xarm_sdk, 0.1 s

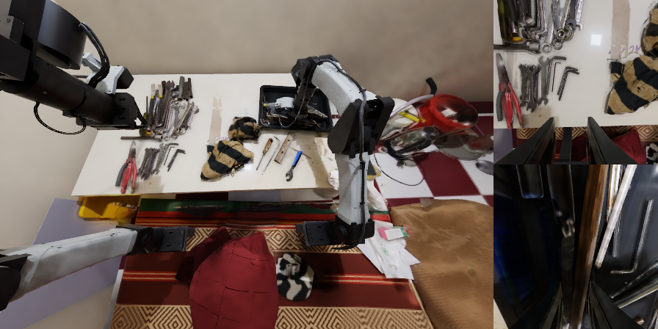R 491 -237 37, 1 -1 -100, 99 -11 1, 25. L 296 277 264, 33 0 -94, -1 -100 0, 30. Camera 55 4 562, 37 -3 -93, -3 -100 1
right.set_servo_cartesian([490.7, -236.6, 37.3, 179.2, 0.5, 83.5])
right.set_gripper_position(219)
left.set_servo_cartesian([296.4, 277.2, 263.7, -180.0, -19.4, -0.3])
left.set_gripper_position(257)

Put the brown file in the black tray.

right.set_servo_cartesian([489.3, -235.9, 39.1, 178.8, 0.4, 83.3])
right.set_gripper_position(228)
left.set_servo_cartesian([296.2, 277.2, 263.9, -179.9, -19.3, -0.3])
left.set_gripper_position(260)
